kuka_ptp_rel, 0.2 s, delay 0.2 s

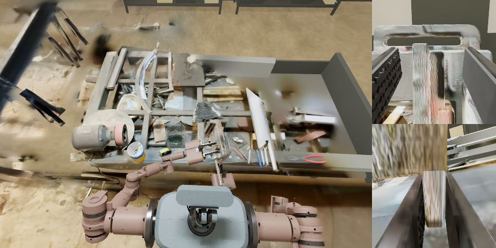R joints -81 81 10 -59 85 -69 -33, 436 -149 21, 99 17 1, 16 -95 -26, 13. L joints 46 94 6 -32 -26 -59 -29, 472 -108 175, 17 -96 23, -98 -18 0, 49. Camera -89 38 1318, 54 3 -84, 4 -100 -1

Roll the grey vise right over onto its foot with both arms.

R: GRIP(0.0)
L: PTP_REL {A1 0.07, A2 0.82, A3 0.39, A4 1.44, A5 -0.32, A6 -0.55, A7 -0.24}
L: GRIP(33.6)
